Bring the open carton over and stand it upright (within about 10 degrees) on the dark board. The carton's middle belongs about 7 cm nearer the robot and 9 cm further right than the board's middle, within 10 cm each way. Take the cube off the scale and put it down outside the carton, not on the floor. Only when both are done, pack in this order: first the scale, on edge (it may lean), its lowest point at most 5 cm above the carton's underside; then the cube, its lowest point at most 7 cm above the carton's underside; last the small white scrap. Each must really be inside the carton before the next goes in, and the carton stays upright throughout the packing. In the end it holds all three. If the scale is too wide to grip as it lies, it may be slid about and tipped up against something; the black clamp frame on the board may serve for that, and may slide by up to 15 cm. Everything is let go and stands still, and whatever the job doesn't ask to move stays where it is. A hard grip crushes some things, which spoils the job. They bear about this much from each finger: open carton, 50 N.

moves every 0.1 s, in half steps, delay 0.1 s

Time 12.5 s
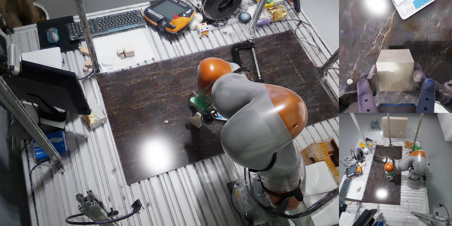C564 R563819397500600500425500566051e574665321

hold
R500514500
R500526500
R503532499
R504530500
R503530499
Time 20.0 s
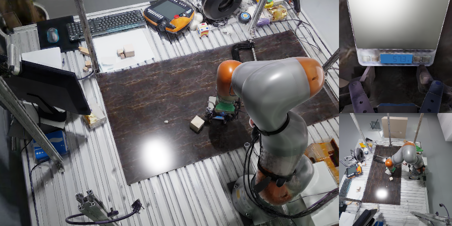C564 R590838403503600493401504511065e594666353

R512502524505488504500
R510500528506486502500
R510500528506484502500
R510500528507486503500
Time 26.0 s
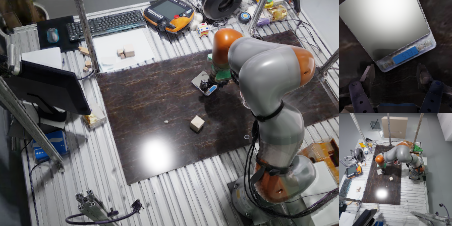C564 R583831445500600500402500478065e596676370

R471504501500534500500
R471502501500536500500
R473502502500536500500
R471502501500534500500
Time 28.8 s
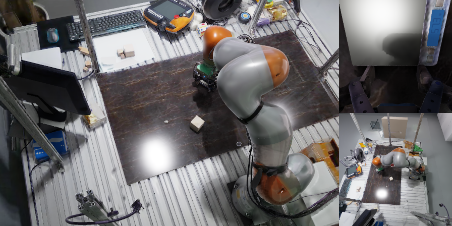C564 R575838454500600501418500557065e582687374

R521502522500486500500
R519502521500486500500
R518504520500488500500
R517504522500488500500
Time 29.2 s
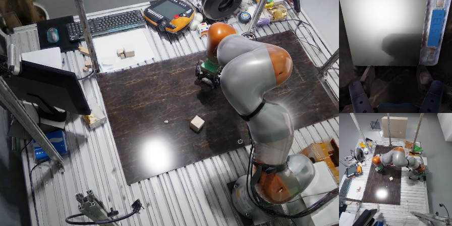C564 R580838458500600501412500548065e586688377

R517504522500486500500
R516504524500486500500
R517504522500486500500
R514504523499486502500
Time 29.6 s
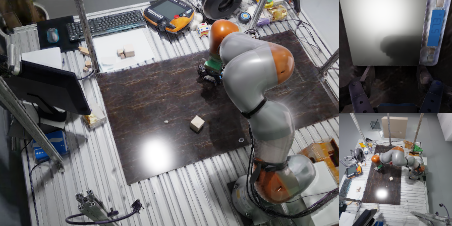C564 R583838462500600501408500538065e589690380

R513504525497486501500
R514504528500488500500
R514504528500486500500
R514504523500486500500
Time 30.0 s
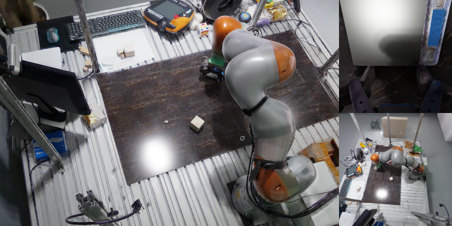C564 R587838467500600500404500528065e591692384

R512504524500488500500
R508504523500490500500
R506504522500490500500
R507504520500490500500
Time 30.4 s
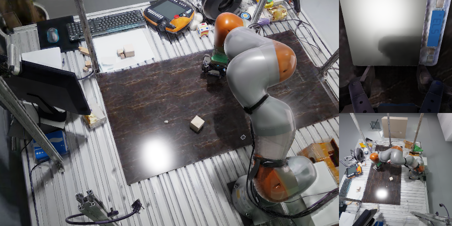C564 R589837472501600500402500519065e594695387

R506504518499490502500
R504504512
R500502500
R496500490
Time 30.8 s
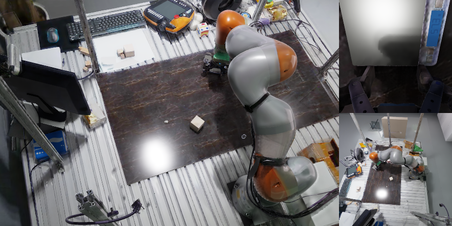C564 R591838474500600500401500515065e595696388

R495498491
R493486497
R492476499
R492468499
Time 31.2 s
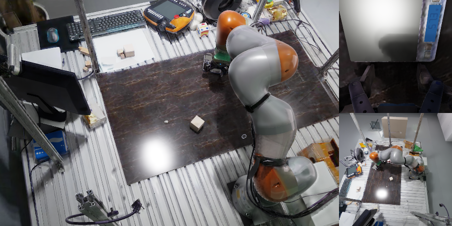C564 R591836473500600500401500515065e596695387

R494468500
R496478500
R496490500
R494500500
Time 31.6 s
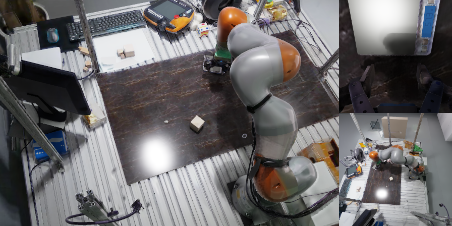C564 R591831473500600500401500515065e596693386

R494502498
R496500498
hold
hold
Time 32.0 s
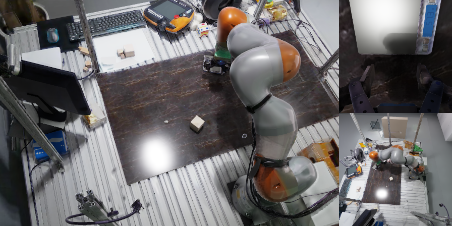C564 R590831473500600500401500515065e596693386

hold
R492500508500484500500
R487500516500470500500
R482504518500464500500
R486506518500464500500
R484504517500464500500
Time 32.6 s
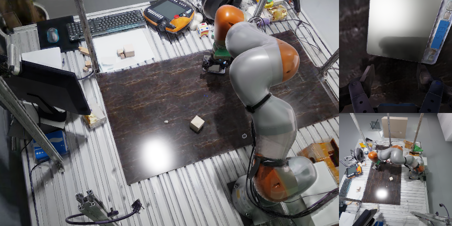C564 R588831476500600500400500493065e596695387

R483504519499464502500
R483504519499464502500
R486504518500464500500
R486504518500464500500
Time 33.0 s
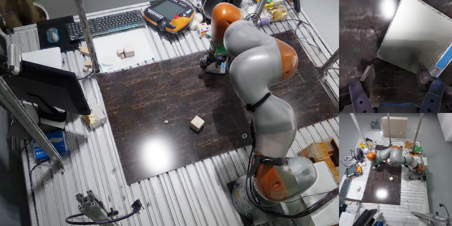C564 R584831480500600501407501464065e597698390

R484504517499464502500
R486506518499464502500
R485506520500464500500
R485506520500464500500
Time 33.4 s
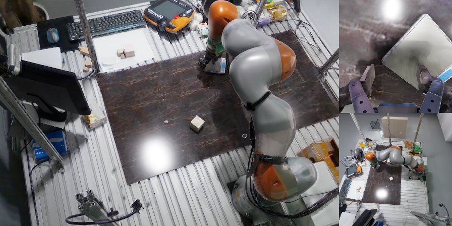C564 R581831483500600501418501443065e598701392

R484504517499464502500
R486504518497464501500
R485504520500464500500
R483508519500464500500
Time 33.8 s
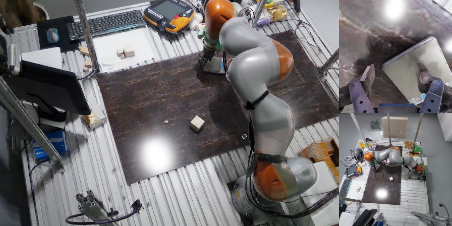C564 R578831487500600500437500423065e599706395

R484506517499464502500
R485506520499464502500
R488506519500464500500
R486506518500464500500
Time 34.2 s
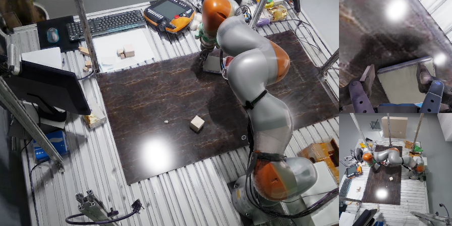C564 R575831490500600500460500408065e599711398

R484506517499464502500
R488516514499474502500
R494528510500484500500
R498524504498492499500
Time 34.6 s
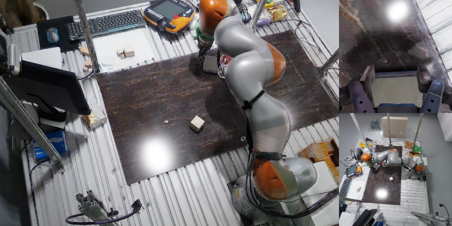C564 R572833494500600501481501402065e598717400

R502524501
R507528499
R507522499
R518512492499496502500
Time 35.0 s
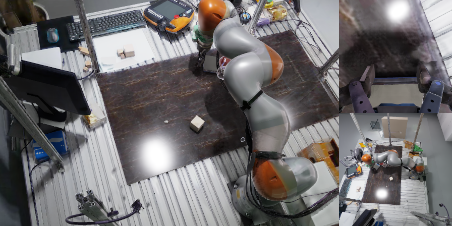C564 R572837494500600500483500401065e598720401

R525504491499492502500
R532498490500492500500
R531496493500488500500
R530496491500486500500
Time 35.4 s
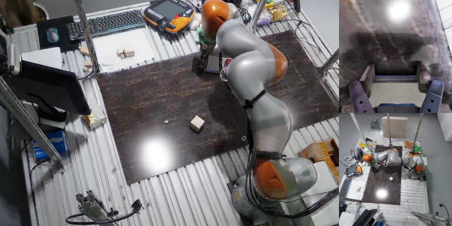C564 R577839492500600500489500401065e600717400

R532498492500486500500
R532496490500486500500
R529496493499488502500
R528496496499492502500
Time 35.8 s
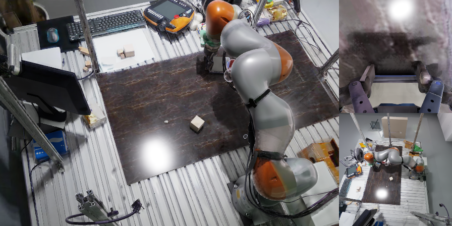C564 R582838490500600500500500400065e603713399

R527498498502494501500
R522500498
R516498498
R514498502
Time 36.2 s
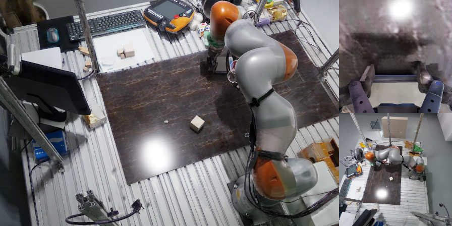C564 R586838489500600500503500400065e606710399

R514500504
R510500502
R508500501
R497498501
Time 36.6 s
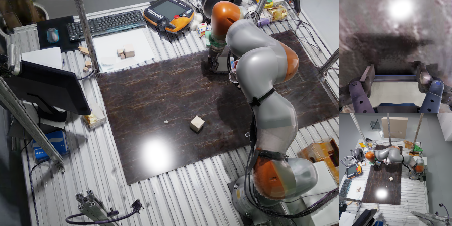C564 R588838489500600500504500400065e607710399

R489498500
R488498502
R487488499500500500505
R490480498500500500505
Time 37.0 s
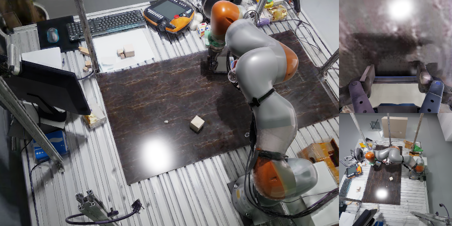C564 R586838489500600500503500400065e606710399

R491480501500500500505
R495478502500500500510
R497474501500500500510
R497468501500500500509
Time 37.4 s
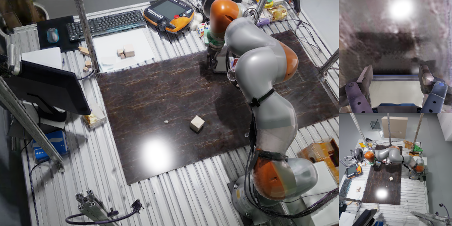C564 R585834489500600500503500400075e606709398

R498474504
R498488504
hold
hold
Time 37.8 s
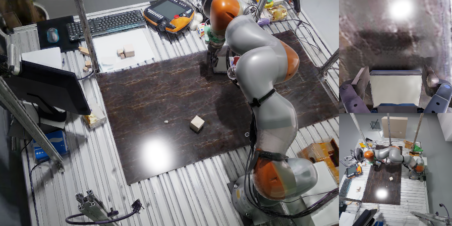C564 R585830489500600500503500400079e606707398

hold
R514496502500502500500e508498501
R560490508500512500500e528492501
R627480512499524497500e556486502
R697470511499538493500e582478500
R751462501499548491500e603472493
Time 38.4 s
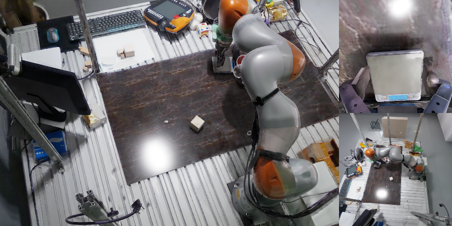C564 R600828490501600499493500400079e613705397

R793454479499556491500e620466483
R826446450498564490500e633462473
R712464460499542493500e586476480
R717462437499544493500e588474470
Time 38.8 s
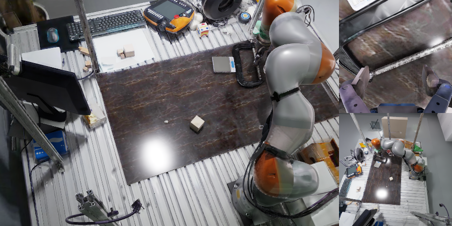C564 R653820486507600497457500410079e633700394

R757456393497558492500e605468455
R716462412499546493500e585474462
R713458389499548493500e585474453
R726454347496558494500e594470440
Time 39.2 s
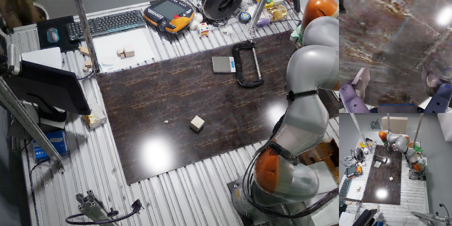C564 R693813470510599492431502428079e650694387

R689462375496544494500e577478450
R673462360496546494500e569478444
R671458329496554494500e570472432
R644466358498540495500e556476443
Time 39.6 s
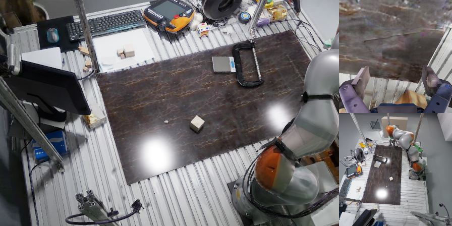C564 R729806443511598486411503454079e663690378

R619466359498538495500e547478444
R607468347497542497500e544478440
R622462321496546494500e549478434
R588470357497536497500e536482446
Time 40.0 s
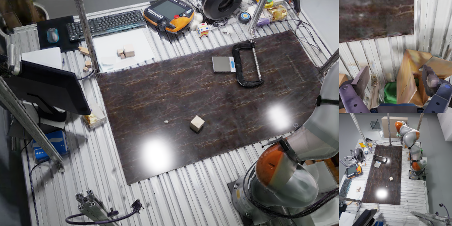C564 R754799413509598480402506482079e673686367

R546482415498520499500e520490467
R520494463500508500500e508496486
R504500491
hold
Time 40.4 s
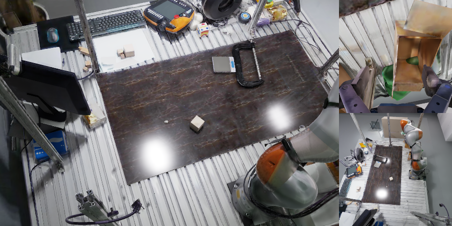C564 R762796398508597478400507495079e677684360

hold
hold
R506540492e508508501
R513612475e522522505
R505638461e529530508
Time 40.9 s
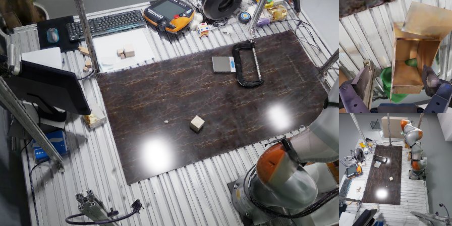C564 R764800398509597479401508494079e678685361

R494588467e519520506
R495526487
hold
hold
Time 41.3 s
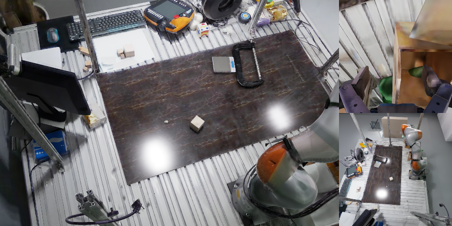C564 R764815394508597478400507494079e681688361

hold
R500500500500500500460
R500500500500500500460
R500500500500500500460
R500500500500500500460
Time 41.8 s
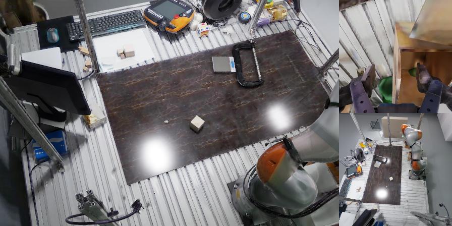C564 R764815394508597478400507494056e681688361

R500500500500500500460
R500500500500500500465
R500500500500500500479
R500500500500500500493
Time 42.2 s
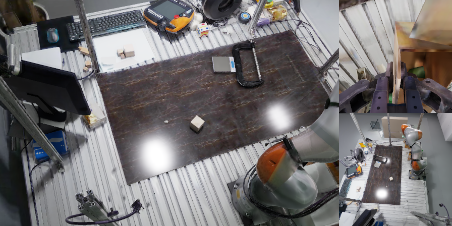C564 R764815394508597478400507494006e681688361

hold
hold
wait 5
R499488502
R498476504
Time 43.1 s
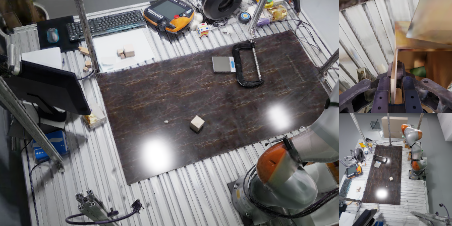C564 R764814393508597478400507494003e681688361

R500468506
R501476507
R498480514
R493480521
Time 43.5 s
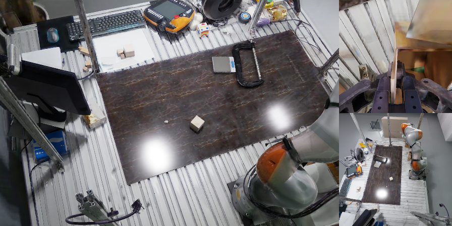C564 R764810394508597478400507495003e680687361

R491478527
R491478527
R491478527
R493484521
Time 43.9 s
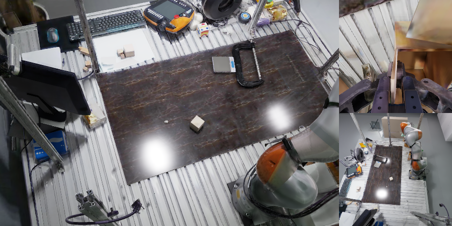C564 R762805398508597478400507495003e679687362

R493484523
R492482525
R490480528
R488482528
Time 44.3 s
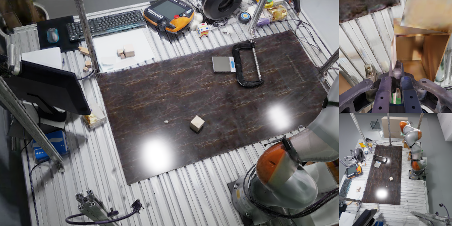C564 R762802401508597478400507495000e679687363

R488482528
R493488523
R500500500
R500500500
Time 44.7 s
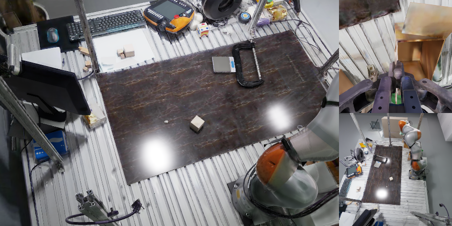C564 R761799405508597478400507495001e678687364

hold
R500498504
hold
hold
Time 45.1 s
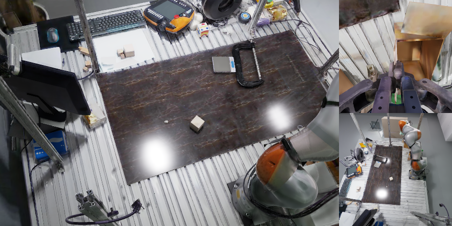C564 R761799404508597478400507495001e678687364

hold
hold
hold
R499500502500500500524
R499500502500500500524
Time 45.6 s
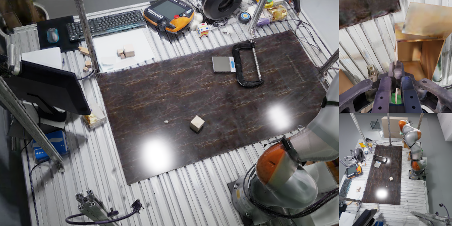C564 R761799405508597478400507495003e678687364

R500500500500500500522
R500500500500500500510
hold
hold
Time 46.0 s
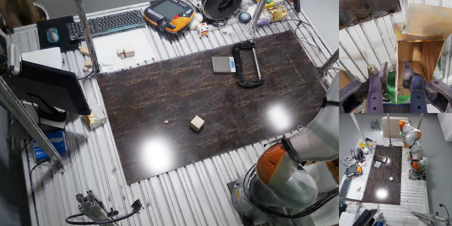C564 R761799405508597478400507494025e678687364

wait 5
R501510492501500498511
R504520486503500499511
R503524482502500501510
R506522481
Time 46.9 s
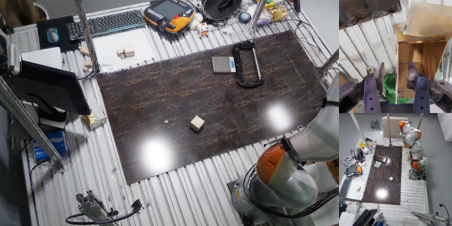C564 R761802404508597479400507494036e678687363

R504516486502500501500
R503518488502498501512
R505518487504498500512
R504518484503500499511
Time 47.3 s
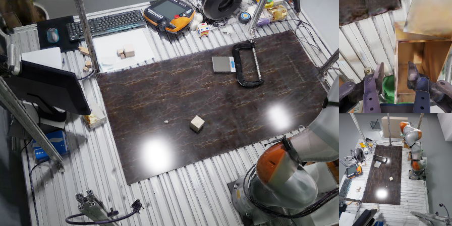C564 R762806401508598480400507493042e679686362

R504514484
R505514489502500501500
R505514487
R504510491
